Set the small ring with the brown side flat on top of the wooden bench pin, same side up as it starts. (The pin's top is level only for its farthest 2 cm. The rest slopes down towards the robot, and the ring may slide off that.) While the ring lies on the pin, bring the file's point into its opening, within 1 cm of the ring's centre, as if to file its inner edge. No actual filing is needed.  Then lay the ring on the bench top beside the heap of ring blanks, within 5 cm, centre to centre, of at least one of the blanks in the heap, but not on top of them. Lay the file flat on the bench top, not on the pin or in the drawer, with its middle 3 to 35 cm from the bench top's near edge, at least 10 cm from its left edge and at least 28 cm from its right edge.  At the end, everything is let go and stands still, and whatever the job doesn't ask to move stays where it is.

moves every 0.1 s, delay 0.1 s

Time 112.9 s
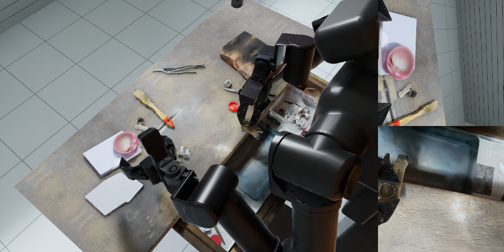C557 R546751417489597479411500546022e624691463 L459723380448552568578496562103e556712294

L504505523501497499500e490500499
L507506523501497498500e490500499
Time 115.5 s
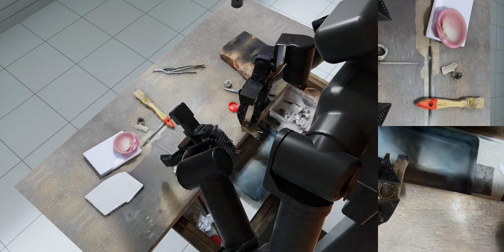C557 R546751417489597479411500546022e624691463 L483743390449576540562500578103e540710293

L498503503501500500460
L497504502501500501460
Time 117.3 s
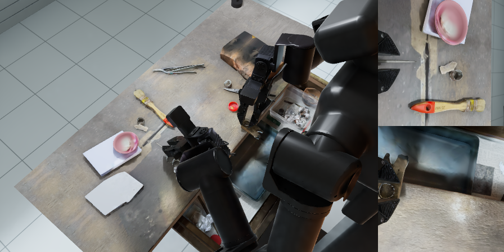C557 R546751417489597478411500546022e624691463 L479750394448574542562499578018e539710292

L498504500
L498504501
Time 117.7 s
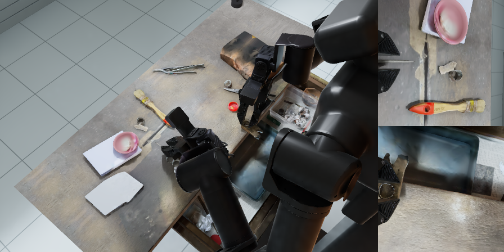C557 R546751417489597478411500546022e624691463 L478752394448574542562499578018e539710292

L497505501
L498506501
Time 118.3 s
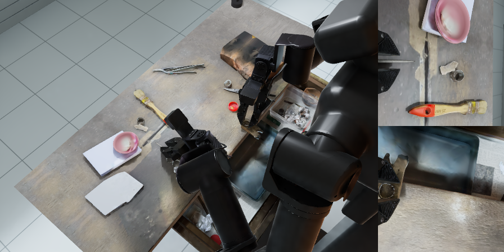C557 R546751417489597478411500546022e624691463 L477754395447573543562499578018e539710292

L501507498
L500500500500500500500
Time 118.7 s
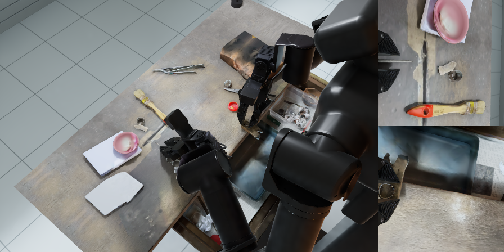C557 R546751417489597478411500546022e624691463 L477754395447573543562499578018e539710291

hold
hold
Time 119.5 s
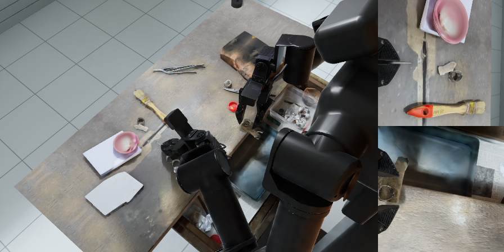C557 R546751416489597478411500545040e624691463 L477754395447573543562499578004e539710292

hold
hold
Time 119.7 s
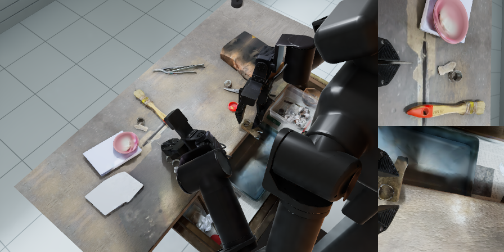C557 R546751416489597478411500545040e624690463 L477754395447573543562499578004e539710292

R499484500497500501500 L502478500500501500497
R499469500495500502500 L503455500500503500497
R502466510494501505500 L501455506501509501497
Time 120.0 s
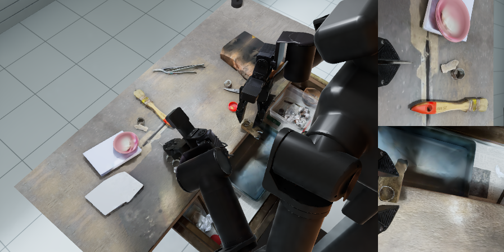C557 R546745416488596474411501545040e626689464 L480747395449575543564499577004e537710293

R507469519493502505500 L504471508500515501497
R506484515496502503500 L502486503499510501497
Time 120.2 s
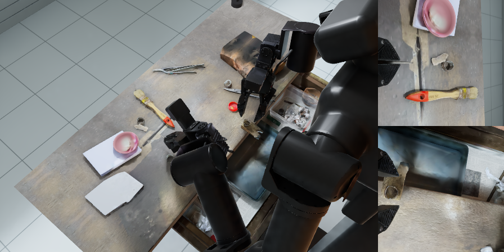C557 R548739419485594469411501546040e631688465 L482742397455575548572499569004e534709293

R507491519497503503500 L502491502500509501497
R514493525495503503500 L509495505499514499497
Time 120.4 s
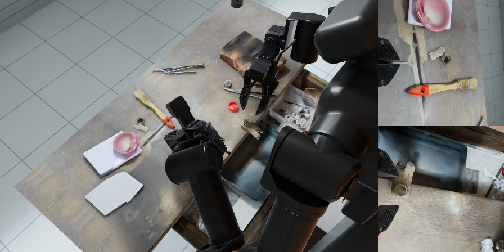C557 R549737421483593467411500546040e638686466 L483741397458575551577499564004e530707292

R511494525497504502500 L505495502499511500497e475484488
R513495525497504502500 L504495503499511501497e473481487
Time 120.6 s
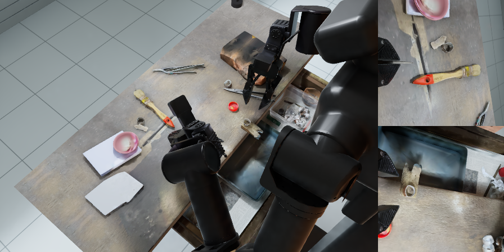C557 R551735427480592465413499549040e644684466 L484740398463576554582499557004e526705290

R515494528495504503500 L510498503498515500497
R512497527497504502500 L505497502499511501497
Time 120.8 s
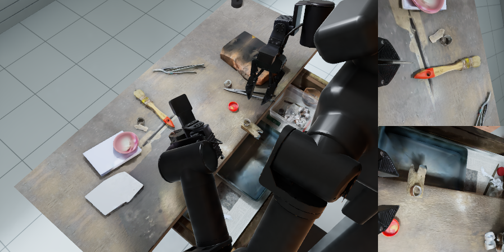C557 R554734432477589462413499550040e650681465 L488740399471577557588498548004e521701288

R513497526497504502500 L503497502499510501497
R516494528495504503500 L509497504498514500497
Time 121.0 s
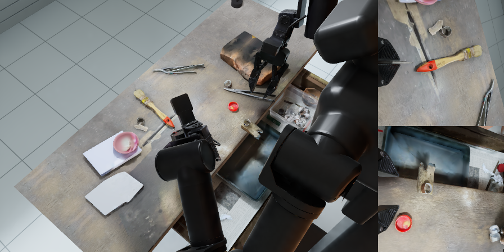C557 R556733436474588459414499551040e657678465 L489740399475577559591498541004e518699287

R513497526497504502500 L504496503498511501497e476480495
R513497526497504501500 L502496503499511502497e475477494
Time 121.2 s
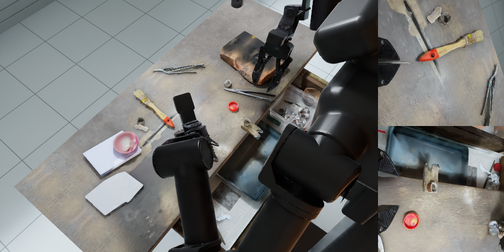C557 R559731442471586458416498554040e662674464 L491740400480578559594499533004e514695286

R515495528495504502500 L508497503499515500497
R512497526497504502500 L504497502499510501497
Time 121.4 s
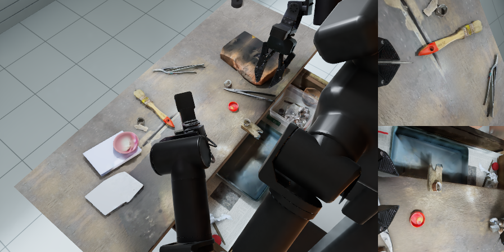C557 R561730447469584455417499556040e665671464 L494740401489579561598497522004e510692285

R514498525496503502500 L503496503499510502497
R516495528494503503500 L509497504498515500497
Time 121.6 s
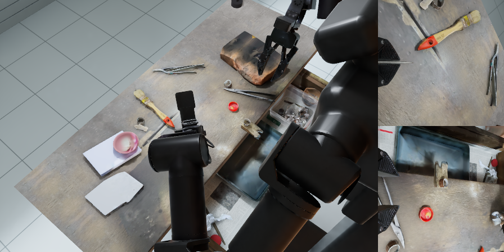C557 R563729450466582453418498557040e669668463 L496740401493579561599497515004e506689285

R514497525496504501500 L504496503499511501497
R514497524496504501500 L502495504499510502497
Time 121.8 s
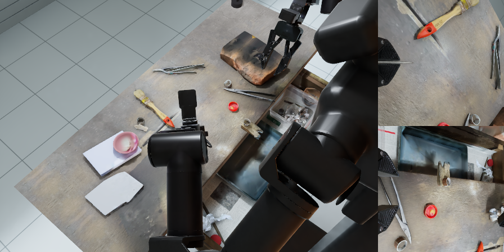C557 R566728456464580452419499559040e671668461 L497740402499580560600497506004e504687286

R515494527495504503500 L508497505499514500497e482482505
R511496524496504502500 L504496505499511501497e485484504
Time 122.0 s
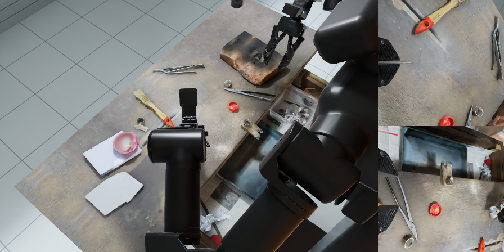C557 R569726462462578450420500560040e672668460 L501740402506580559600495495004e501684287

R505499510 L502496503499512502497
R501500502 L509496505499516500497
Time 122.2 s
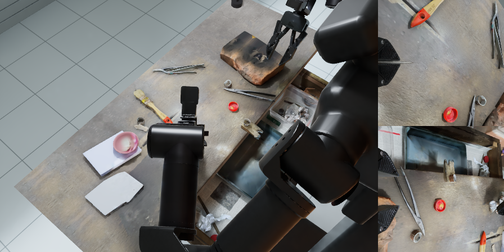C557 R570726464461577449421500562040e673669459 L502740403511581557599496487004e498681288

L511497506498518501497
L511496508498518502497
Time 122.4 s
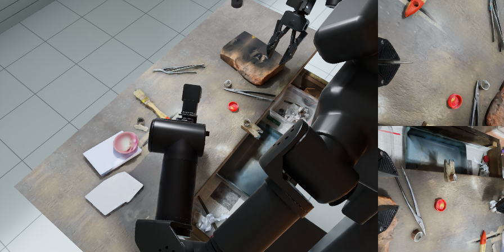C557 R570726464461577449421500562040e673669459 L505740403519582554596494474004e495679290

L513495509497518502497
L515494510496518503497
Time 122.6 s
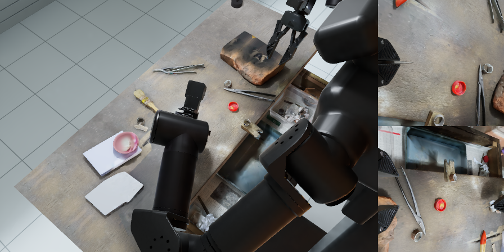C557 R570726464460577449421500562040e673669459 L509740404526584548592494461004e493677294

L518494511495517504497
L520495512494516506497
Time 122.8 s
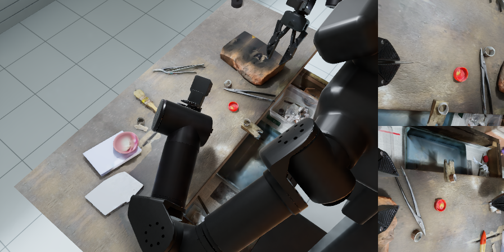C557 R570726464460576449421500562040e673669459 L512740405529586542588493453004e491677299

L521495513494516507497
L523494514494517506497
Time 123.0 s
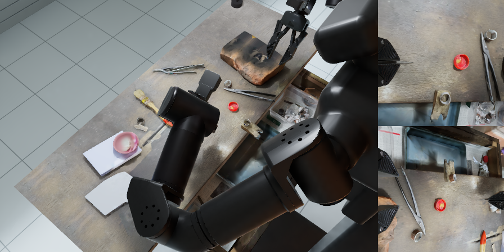C557 R570726464460576449421500562040e673669459 L517740406530589534582493444004e488676307

L522494513493517506497
L521495513493517507497
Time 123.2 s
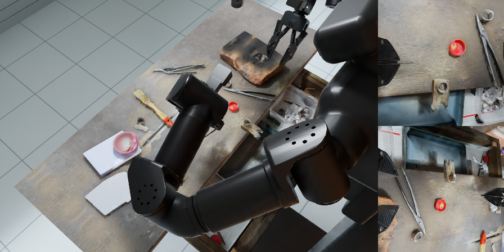C557 R570726464460576449421500562040e673669459 L522740408531592525575492435004e486674316

L519495512495515507497
L516495511496513506497
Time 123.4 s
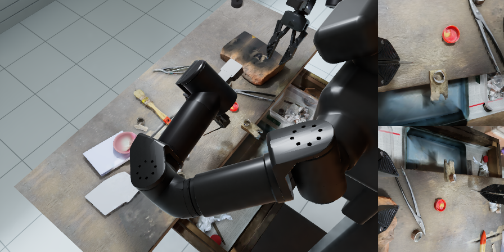C557 R570726464460576449421500562040e673669459 L528740410529594515566491425004e484670328

L512496509496510505497e498480533
L505497507498506503497e498484520
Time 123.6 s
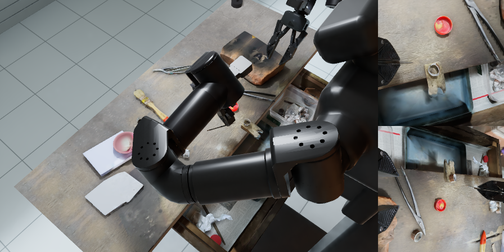C557 R570726464460576449421500562040e673669459 L531740411527596509560490421004e484667334

L504496505499505502497
L507498503498505502497
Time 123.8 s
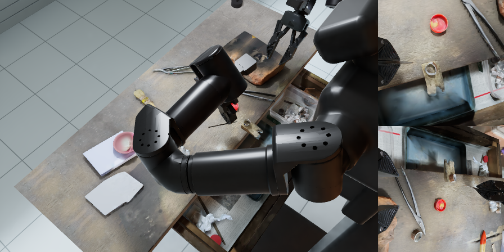C557 R570726464460576449421500562040e673669459 L531739412526596507558490419004e484665338

L508498504498505502497
L505498505499504502497
